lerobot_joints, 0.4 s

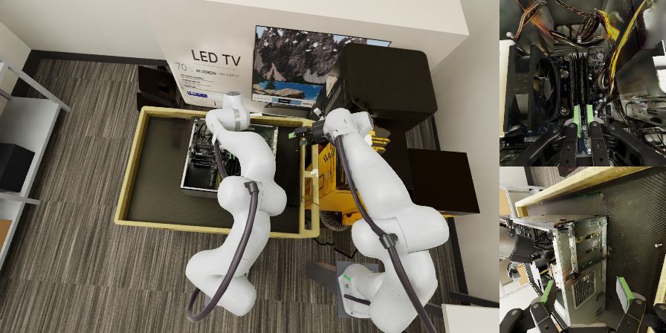R joints 46 33 -34 -102 77 117 -27, 622 33 179, 2 73 -69, -3 -69 -73, 87. L joints -29 50 41 -88 -24 95 -159, 553 338 74, -53 2 -85, 4 100 0, 12. Camera 146 218 1218, 30 2 -95, 7 -100 0
{"right_j1.pos": 45.6, "right_j2.pos": 33.2, "right_j3.pos": -33.8, "right_j4.pos": -102.2, "right_j5.pos": 77.4, "right_j6.pos": 116.7, "right_j7.pos": -26.5, "right_grip.pos": 100, "left_j1.pos": -29.2, "left_j2.pos": 49.8, "left_j3.pos": 40.7, "left_j4.pos": -87.6, "left_j5.pos": -24.2, "left_j6.pos": 94.5, "left_j7.pos": -158.9, "left_grip.pos": 14}

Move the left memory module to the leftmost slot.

{"right_j1.pos": 45.6, "right_j2.pos": 33.2, "right_j3.pos": -33.8, "right_j4.pos": -102.2, "right_j5.pos": 77.4, "right_j6.pos": 116.7, "right_j7.pos": -26.5, "right_grip.pos": 100, "left_j1.pos": -29.1, "left_j2.pos": 50.4, "left_j3.pos": 40.5, "left_j4.pos": -87.5, "left_j5.pos": -24.5, "left_j6.pos": 94.9, "left_j7.pos": -158.8, "left_grip.pos": 14}
